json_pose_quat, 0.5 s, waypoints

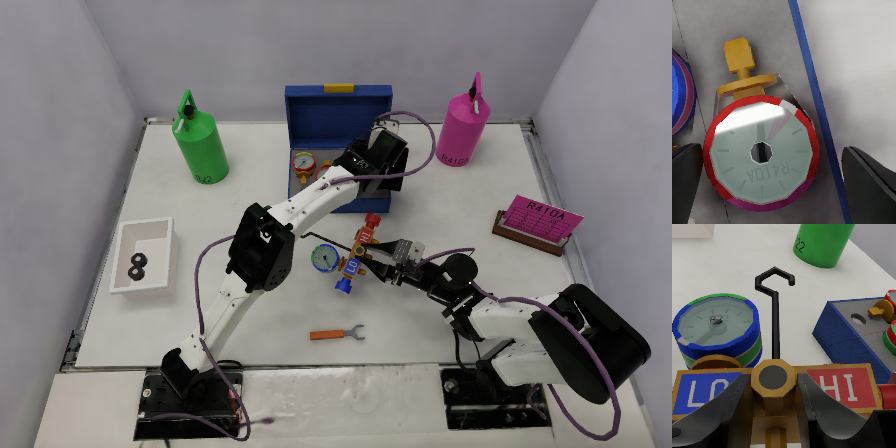R 234 -50 161, 42 90 8, 85 -42 31, 22. L 488 -99 94, 73 -20 -65, -26 -97 1, 71. Camera -173 20 939, 52 -1 -85, -2 -100 0
{"right": {"position": [0.234, -0.050, 0.161], "rotation": [0.294, -0.506, -0.450, -0.675], "gripper": 0.022}, "left": {"position": [0.488, -0.099, 0.094], "rotation": [0.057, 0.900, -0.117, 0.415], "gripper": 0.071}}

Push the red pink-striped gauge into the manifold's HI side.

{"right": {"gripper": 0.000}, "left": {"position": [0.491, -0.097, 0.084], "rotation": [0.060, 0.898, -0.122, 0.418]}}
